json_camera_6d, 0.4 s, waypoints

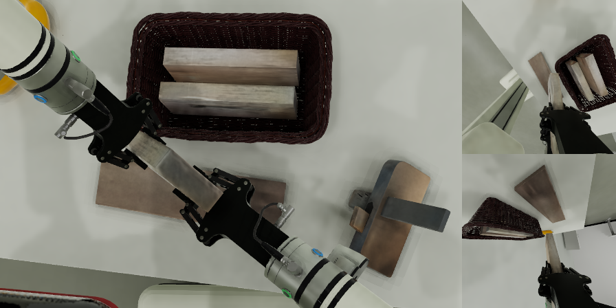R -45 40 667, -73 -53 43, -63 77 -12, 28. L -104 -6 675, 42 45 79, 62 -78 12, 28. Camera 850, -17 -21 -96
{"right": {"position": [-0.045, 0.040, 0.667], "rotation": [0.266, 0.360, 0.894, -0.626, 0.770, -0.124], "gripper": 0.028}, "left": {"position": [-0.104, -0.006, 0.675], "rotation": [-0.663, -0.438, 0.608, 0.620, -0.776, 0.117], "gripper": 0.028}}

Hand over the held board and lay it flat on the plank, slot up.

{"right": {"position": [-0.045, 0.040, 0.667], "rotation": [0.264, 0.360, 0.895, -0.626, 0.770, -0.125], "gripper": 0.000}, "left": {"position": [-0.104, -0.007, 0.675], "rotation": [-0.663, -0.436, 0.608, 0.619, -0.776, 0.118], "gripper": 0.040}}
